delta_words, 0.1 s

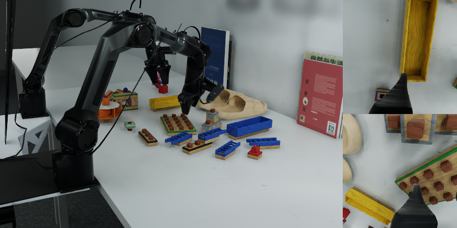R 65 373 1243, -9 92 37, -52 27 -81, 47. L -38 335 1464, 22 98 -1, 55 -13 -83, 70. Camera 451, 0 30 95, 100 -1 0

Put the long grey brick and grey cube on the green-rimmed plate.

R right 10 up 3 near 6 tipnear 2 ccw 12 tipright 6 open 1 L right 19 down 17 away 12 tipaway 9 cw 3 tipright 1 close 1
